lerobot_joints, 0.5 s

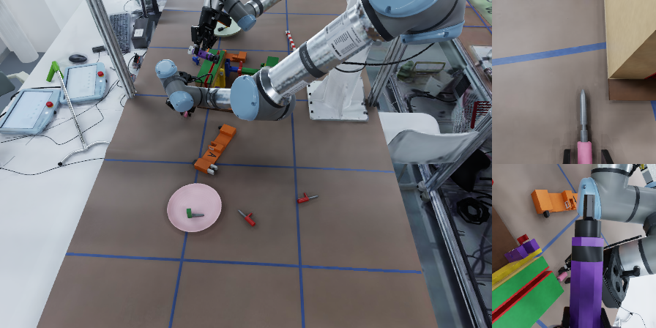R joints 46 -46 79 -38 119 -57, 625 -17 244, 29 63 -72, 58 48 66, 31. L joints -49 -154 -30 -135 -132 -321, 698 122 23, -4 -24 -97, -99 15 0, 35. Camera 377 1112 1026, 3 -58 -82, -100 -4 0
{"right_j1.pos": 46.0, "right_j2.pos": -45.6, "right_j3.pos": 78.7, "right_j4.pos": -37.8, "right_j5.pos": 118.5, "right_j6.pos": -57.4, "right_grip.pos": 36, "left_j1.pos": -48.9, "left_j2.pos": -153.5, "left_j3.pos": -30.1, "left_j4.pos": -134.8, "left_j5.pos": -132.2, "left_j6.pos": -321.4, "left_grip.pos": 40}

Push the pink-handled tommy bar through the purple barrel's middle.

{"right_j1.pos": 46.0, "right_j2.pos": -45.6, "right_j3.pos": 78.7, "right_j4.pos": -37.8, "right_j5.pos": 118.5, "right_j6.pos": -57.4, "right_grip.pos": 0, "left_j1.pos": -48.7, "left_j2.pos": -154.2, "left_j3.pos": -28.4, "left_j4.pos": -136.0, "left_j5.pos": -132.0, "left_j6.pos": -321.7, "left_grip.pos": 40}
